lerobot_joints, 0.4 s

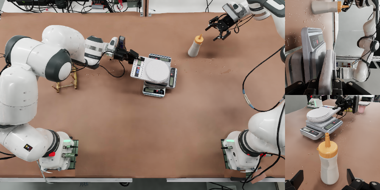R joints -31 66 44 -61 11 89 -117, 660 -397 152, -37 76 -53, 90 44 0, 84. L joints -32 43 9 -105 -98 96 57, 482 34 138, -25 -96 -11, -4 -10 99, 21. Camera -90 33 1036, 36 0 -93, 0 -100 0
{"right_j1.pos": -30.6, "right_j2.pos": 66.1, "right_j3.pos": 43.9, "right_j4.pos": -60.6, "right_j5.pos": 11.2, "right_j6.pos": 89.3, "right_j7.pos": -116.6, "right_grip.pos": 100, "left_j1.pos": -32.4, "left_j2.pos": 42.9, "left_j3.pos": 9.3, "left_j4.pos": -105.1, "left_j5.pos": -97.7, "left_j6.pos": 95.6, "left_j7.pos": 56.8, "left_grip.pos": 25}

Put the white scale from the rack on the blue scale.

{"right_j1.pos": -30.6, "right_j2.pos": 66.1, "right_j3.pos": 43.9, "right_j4.pos": -60.6, "right_j5.pos": 11.2, "right_j6.pos": 89.3, "right_j7.pos": -116.6, "right_grip.pos": 99, "left_j1.pos": -30.6, "left_j2.pos": 43.9, "left_j3.pos": 7.8, "left_j4.pos": -104.1, "left_j5.pos": -99.3, "left_j6.pos": 95.0, "left_j7.pos": 56.6, "left_grip.pos": 1}
